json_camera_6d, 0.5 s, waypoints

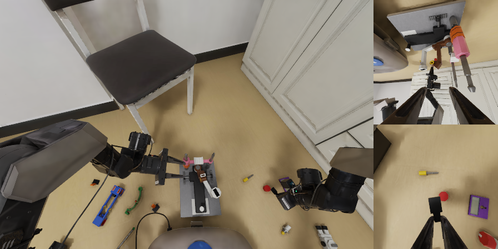R 423 324 639, -11 40 91, 89 -36 26, 11. L -18 164 512, 90 24 36, 4 -87 49, 39. Camera 823, 0 -51 -86
{"right": {"position": [0.423, 0.324, 0.639], "rotation": [-0.435, -0.843, 0.318, 0.894, -0.363, 0.262], "gripper": 0.011}, "left": {"position": [-0.018, 0.164, 0.512], "rotation": [-0.431, 0.428, 0.794, 0.039, -0.871, 0.490], "gripper": 0.039}}

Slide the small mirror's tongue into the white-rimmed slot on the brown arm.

{"right": {"position": [0.279, 0.256, 0.600], "rotation": [-0.638, -0.766, -0.081, 0.668, -0.602, 0.437], "gripper": 0.000}, "left": {"position": [0.095, 0.185, 0.509], "rotation": [-0.428, 0.258, 0.866, 0.314, -0.856, 0.411], "gripper": 0.040}}
